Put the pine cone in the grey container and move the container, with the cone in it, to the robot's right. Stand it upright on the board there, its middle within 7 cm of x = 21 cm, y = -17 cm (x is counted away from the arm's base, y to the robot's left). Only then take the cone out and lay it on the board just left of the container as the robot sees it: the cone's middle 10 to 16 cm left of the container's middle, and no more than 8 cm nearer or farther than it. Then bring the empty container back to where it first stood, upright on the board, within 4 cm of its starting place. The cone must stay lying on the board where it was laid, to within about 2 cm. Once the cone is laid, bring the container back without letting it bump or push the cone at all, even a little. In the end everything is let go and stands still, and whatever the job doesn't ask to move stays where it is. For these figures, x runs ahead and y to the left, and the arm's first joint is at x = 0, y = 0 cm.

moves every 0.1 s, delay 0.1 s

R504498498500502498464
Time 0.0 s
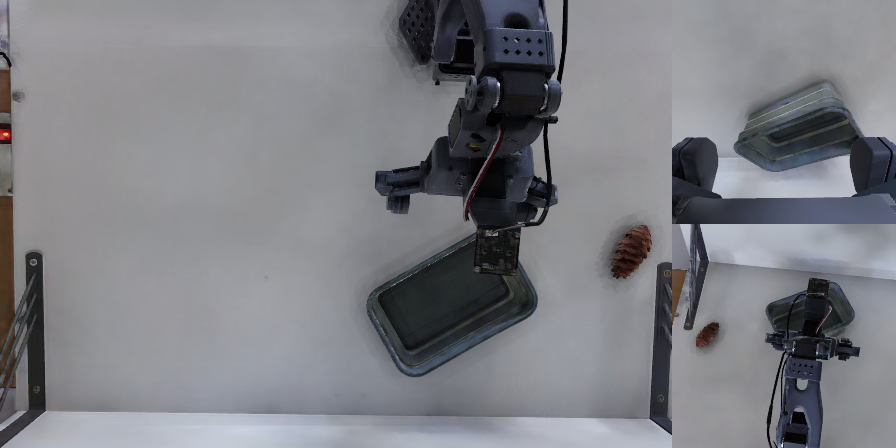C594 R525658242495586449400498507099

R508498497501504495463
R519497489501501493465
R529498484502497492470
R534499481501496492480
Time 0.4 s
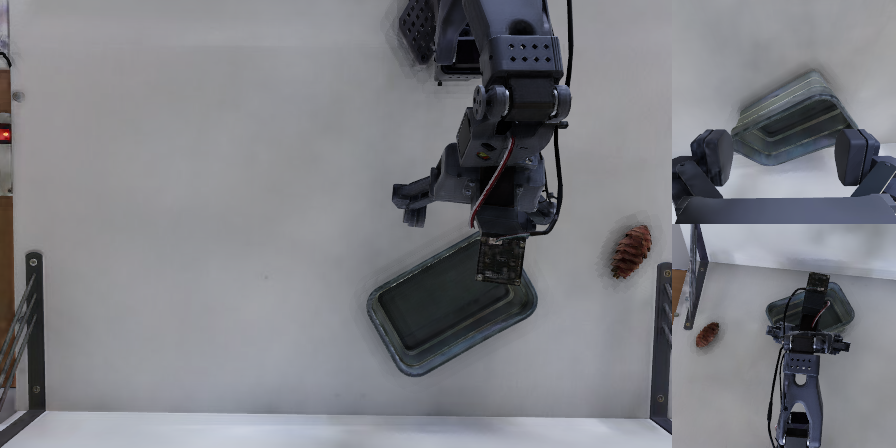C594 R529656239499586448401505510076

R537500484502496492492
R539501487502496493500
R537502489503496494500
R538503492503497493500
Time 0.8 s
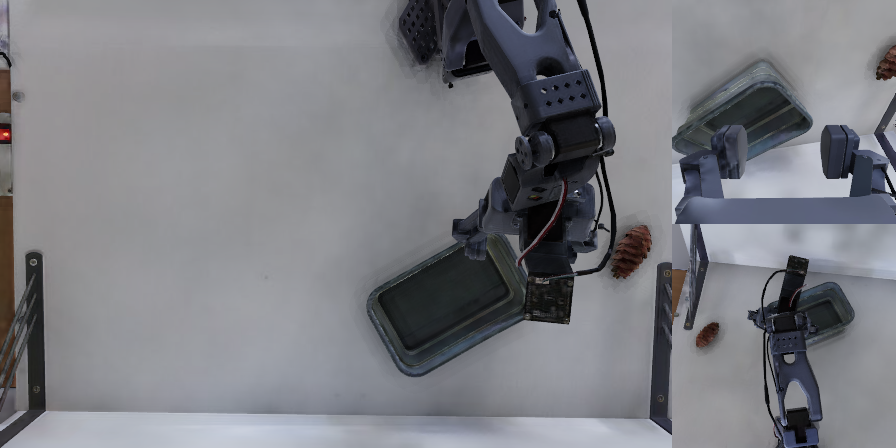C594 R544656233511586450401516506063

R539503494503497493500
R535503496503497494500
R535504500505499494500
R538506503507500494500
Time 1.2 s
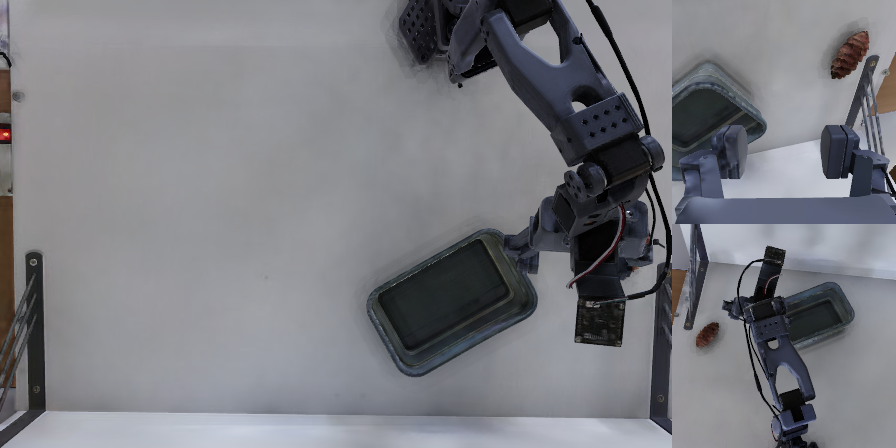C594 R557655230520586453403525506063

R529506504506499497500
R527509506506500497500
R532510507508502496500
R535514509509502497500
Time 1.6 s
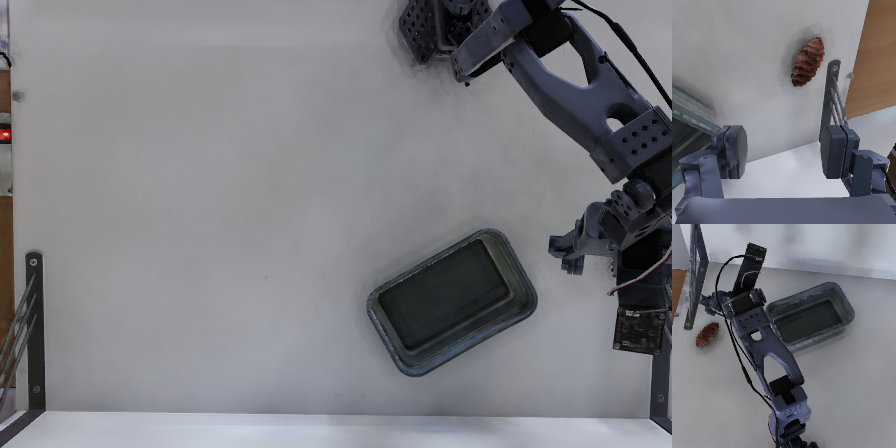C594 R569657231526587457406533509063

R531517510509503498500
R525521510510504499500
R520522509510505501500
R512516507507503501500
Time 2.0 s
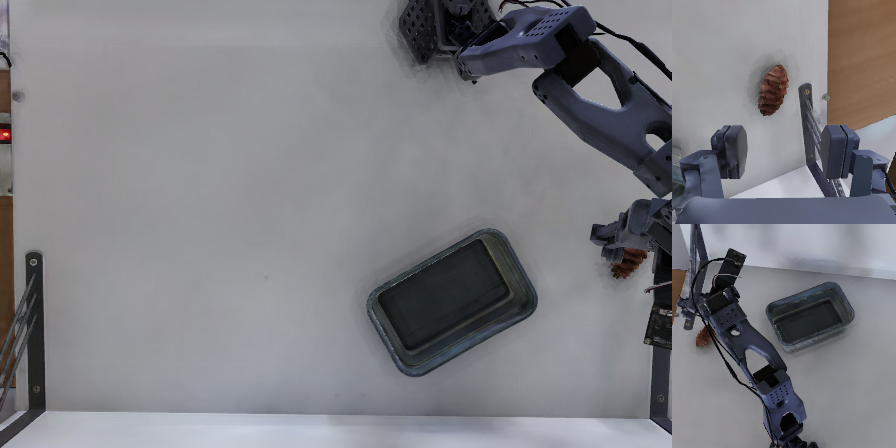C594 R579662233527590466408535519063

R508516506507504501500
R507516505507507501500
R506516505507505502500
R504514505506505502500
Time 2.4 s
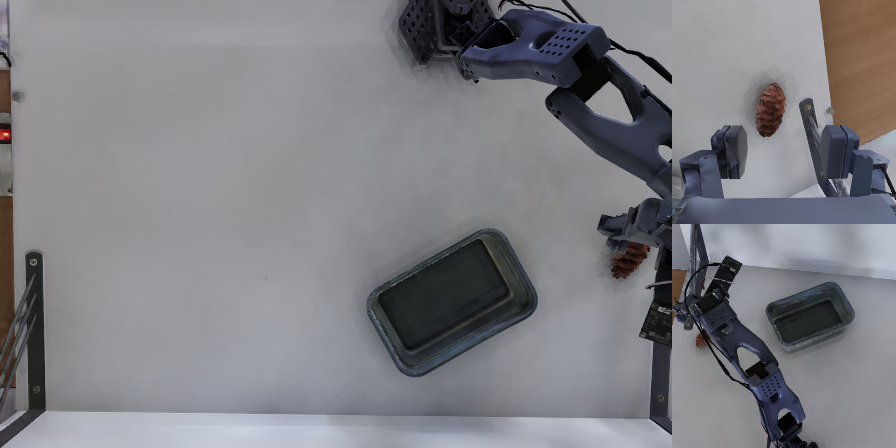C594 R581667234524592470409532527063

R503513504505506501500
R502513504505506501500
R502509503504504501500
R502509503504505501500
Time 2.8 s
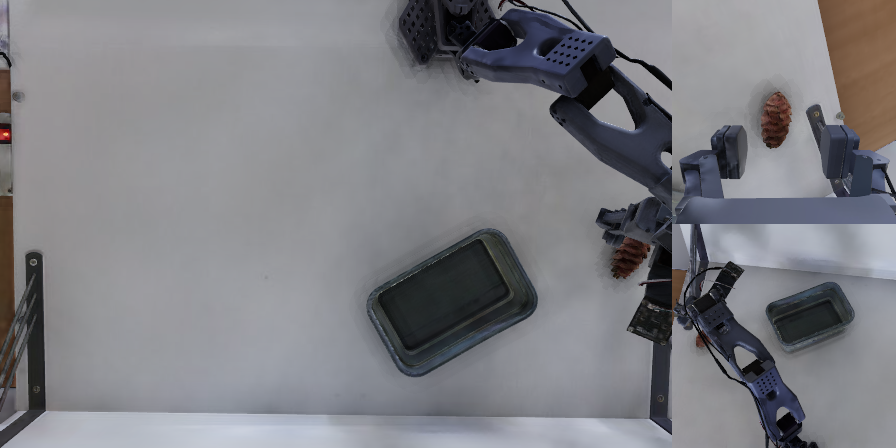C594 R582670234522594473412530536063

R502509503504507500500
R500508502503505501500
R499504500
R500503500
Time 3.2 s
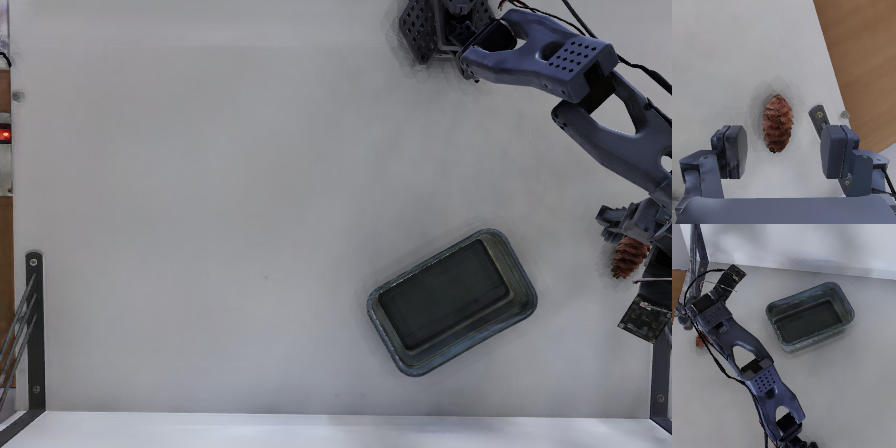C594 R582671234521594474414530541063

R501503502
R500504502
R500504503
R500504503
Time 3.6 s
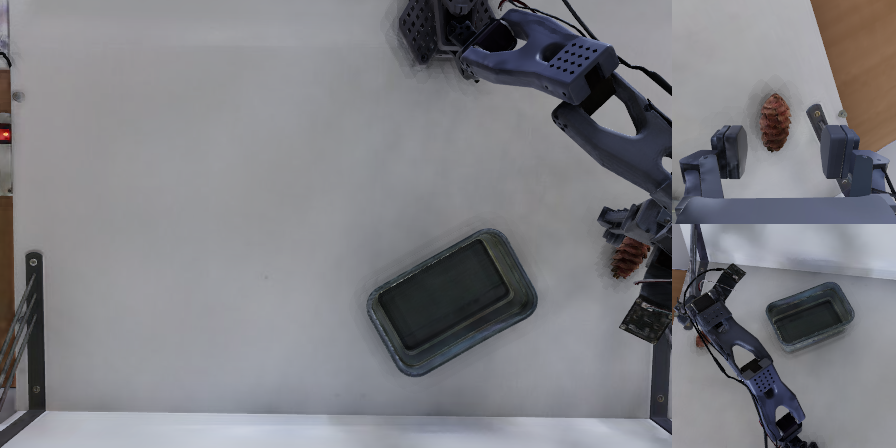C594 R582671234521594474414531541063

R500504503
R500504502
R500504502
R500504502
R500505503
R500504503
R501504502
R501504502
R501504502
R500504503
R500504503
R500504502
R501503502
R501504502
R500504503
R500504503
R500504502
R500504502
R501503502
R501504502
R499506496500503499500
R497509490499505498500
R496517492501504500500
R498519497502503501500
R499520501504502502500
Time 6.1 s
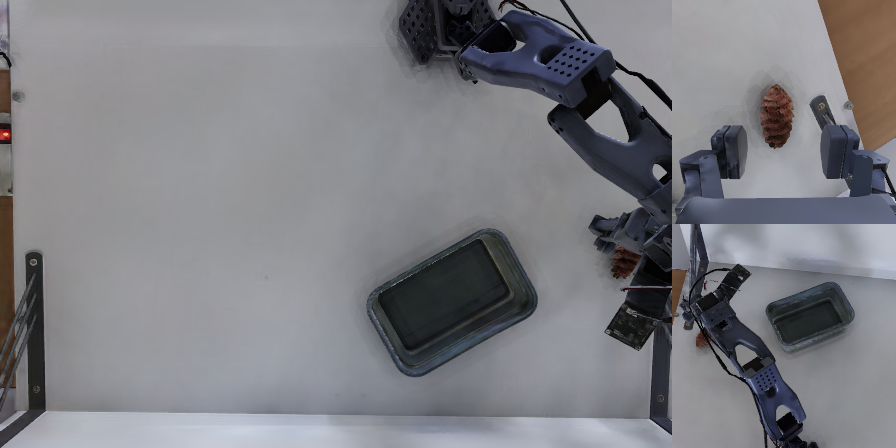C594 R581675231521594472416532544063

R499515502503501502500
R500514501503501502500
R501513500502501501500
R501513500
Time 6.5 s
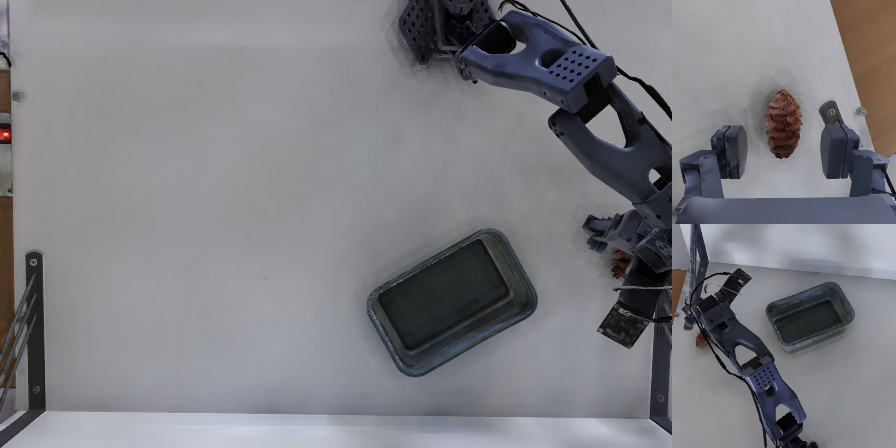C594 R580680231518595475416528546063

R502510501502501501500
R501512502503501502500
R500511502503501502500
R502505503501500501460
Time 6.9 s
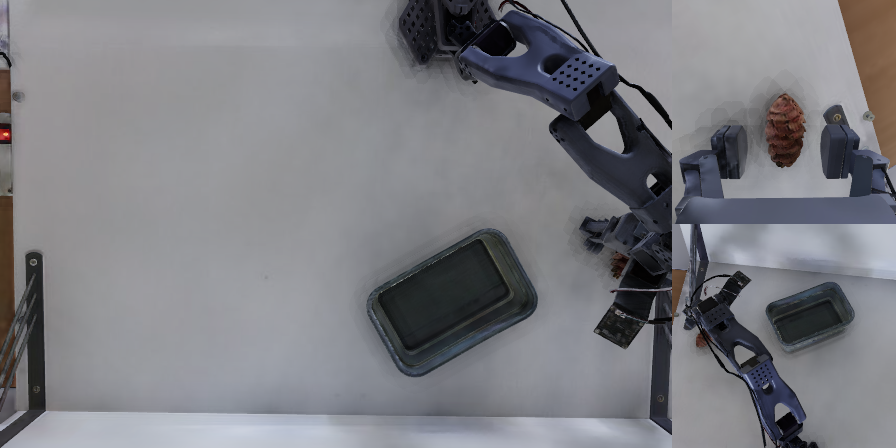C594 R581682230518595475416528546063

R503501504501499501460
R502501504501499501462
R502502503501500500477
R501504503501500501489
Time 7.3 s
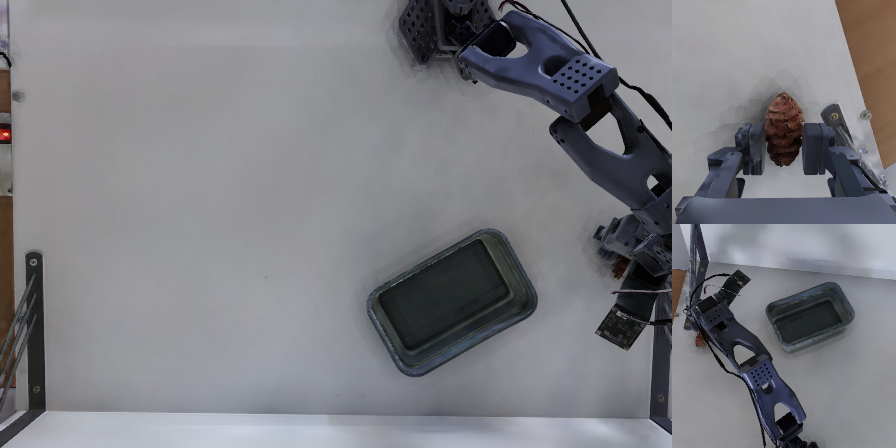C594 R581681230519595475416529546031

R501504503501500501489
R501504503501500501489
R501503503
R501503503
R501504503
R501504503
R501503503
R501504503
R501504503
R501504503
R501504503
R501503503
R501504503
R501504503
R501504504
R501504504
R501503503
R501505504
R501505504
R501504504
R501504504
R500505504
R503495505500499499490
R504487506498499498490
R495473499496506495490
R484466493496513493490
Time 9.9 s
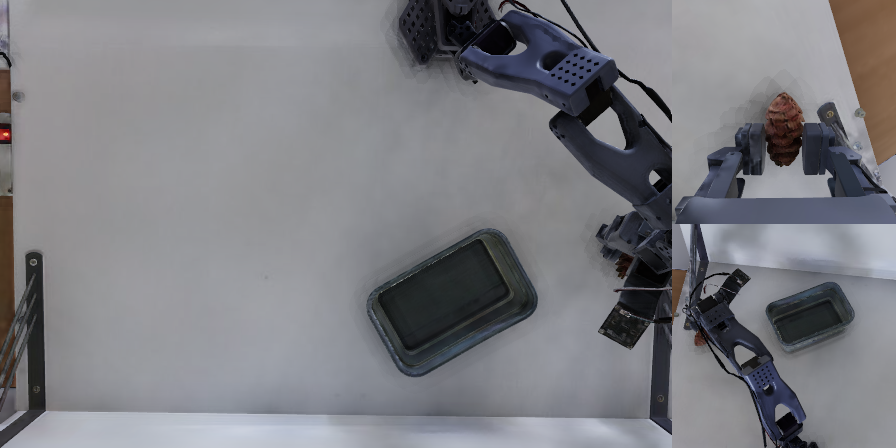C594 R581676230522593471417533545032

R476467486496518493490
R471472484498520494490
R469482485500519496490
R468488486501518498490
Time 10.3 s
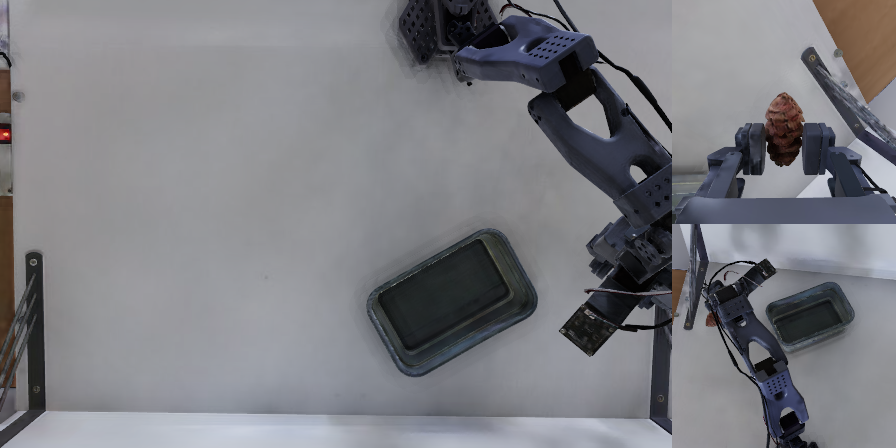C594 R570665224520591463434541563032

R478493491501513499490
R478496492501514498490
R472497491502517498490
R467498492503520498490
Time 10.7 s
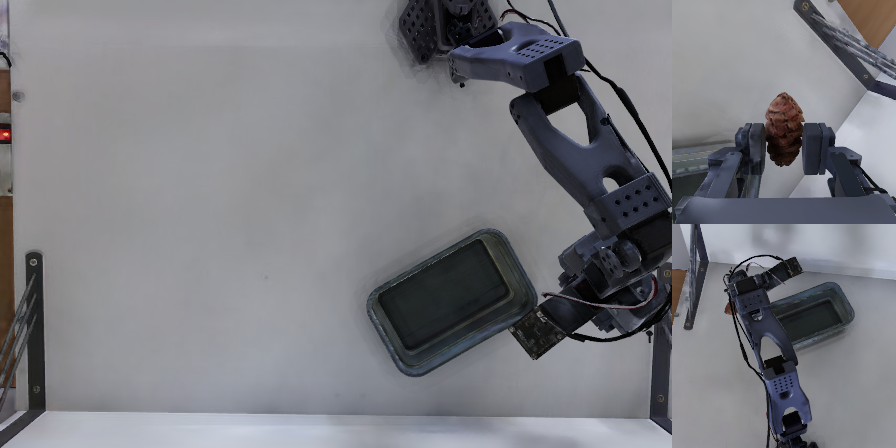C594 R561662221515590460447542573032

R469502495505520498490
R473501496504520497490
R475502498504520497490
R477502498504519497490
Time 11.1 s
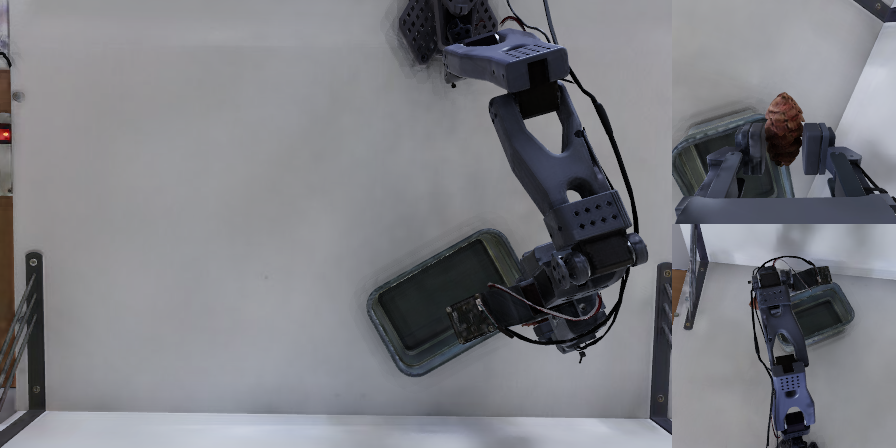C594 R548662218507592461471539587032

R478501499503519496490
R480503500503520496490
R482506503505520496490
R484505503505519496490
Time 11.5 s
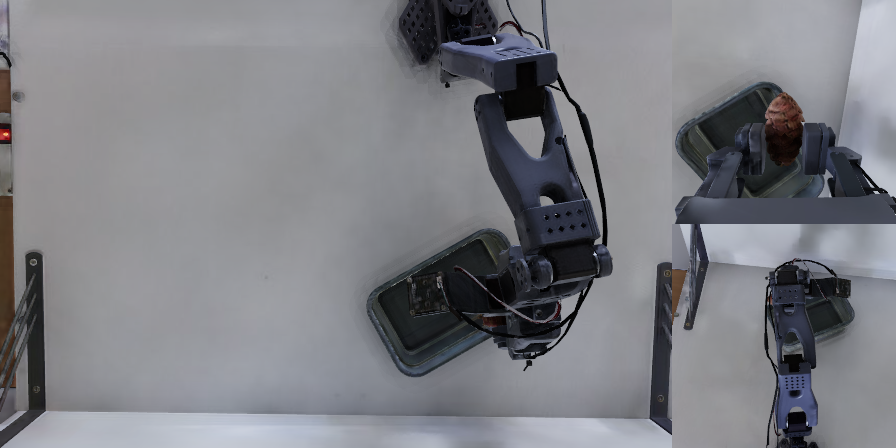C594 R539662217502593462497538593032

R485504503504519496490
R487504502503519495490
R488504502503519495490
R490504503503519495490
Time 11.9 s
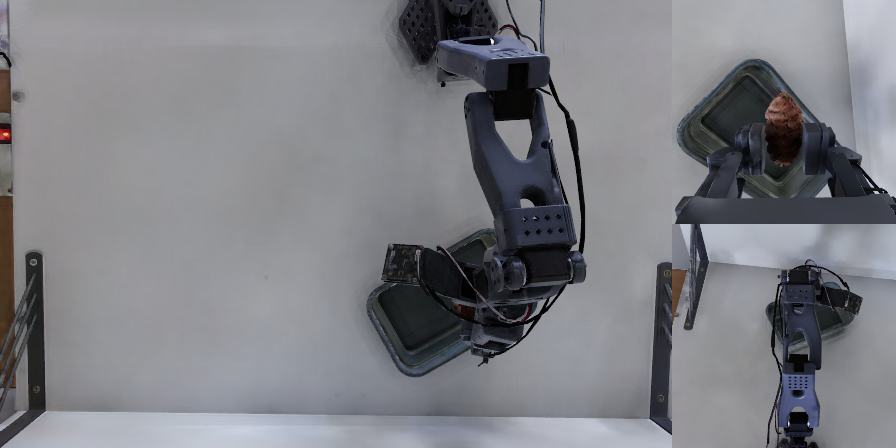C594 R533662218499594465525535591032

R491504503503519495490
R492504503502519495490
R493505503502519495490
R497504502502511497490
